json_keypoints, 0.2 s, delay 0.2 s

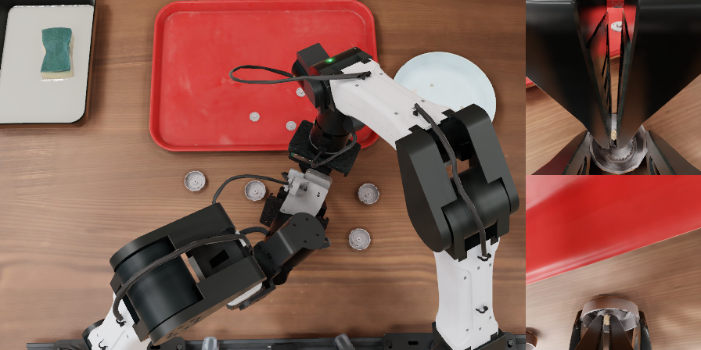R 288 -55 22, -33 17 -93, -45 -89 -1, 5. L 275 -51 12, 80 -38 -47, -43 -90 -1, 35. Camera 17 29 913, 30 0 -95, -2 -100 0
{"right": {"points": [328.2, -76.3, 133.3, 294.0, -44.4, 22.1, 282.7, -66.5, 22.0]}, "left": {"points": [179.4, -6.0, 68.6, 263.3, -76.2, 12.1, 287.1, -26.7, 12.7]}}

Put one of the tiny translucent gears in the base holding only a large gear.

{"right": {"points": [328.3, -76.2, 131.4, 297.1, -37.5, 20.3, 279.1, -73.1, 20.2]}, "left": {"points": [179.3, -6.2, 68.6, 264.4, -73.9, 12.1, 286.1, -28.8, 12.7]}}
